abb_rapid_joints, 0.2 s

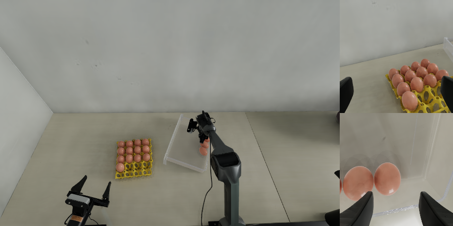R joints 9 128 -107 -18 64 -54, 493 -283 93, 21 -27 -94, 90 -32 29, 50. L joints -9 1 0 -21 10 28, 182 254 215, 97 -21 -12, -22 -97 -13, 98. Camera -49 -26 968, 63 -4 -78, -3 -100 3
T_ROB_R: MoveAbsJ [9.4,128.1,-107.1,-17.6,63.9,-53.6], vmax, fine, tool0;
T_ROB_R: g_MoveTo 49.6;
T_ROB_L: MoveAbsJ [-9.1,1.1,0.4,-20.9,10.3,28.1], vmax, fine, tool0;
T_ROB_L: g_MoveTo 98.5;

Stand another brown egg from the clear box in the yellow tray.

T_ROB_R: MoveAbsJ [9.2,132.1,-110.1,-18.8,65.7,-52.5], vmax, fine, tool0;
T_ROB_R: g_MoveTo 48.6;
T_ROB_L: g_MoveTo 98.8;
